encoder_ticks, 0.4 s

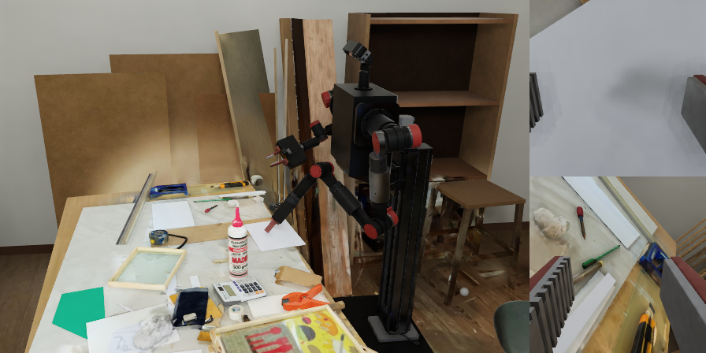R joints 71 -39 -105 -134 -9 26 7, 319 -292 165, 90 35 -24, 42 -62 66, 38. L joints -81 -99 148 -125 28 93 -19, 367 134 48, 52 -25 -82, -42 -91 1, 62. Camera 570 1776 849, -10 -93 -34, -99 11 0
2861,1610,857,521,1947,2344,2129,38,1128,919,3730,626,2370,3111,1837,62

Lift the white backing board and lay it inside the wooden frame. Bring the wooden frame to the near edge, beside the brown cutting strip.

2861,1610,857,521,1947,2344,2129,38,1019,866,3666,575,2317,3245,1900,30
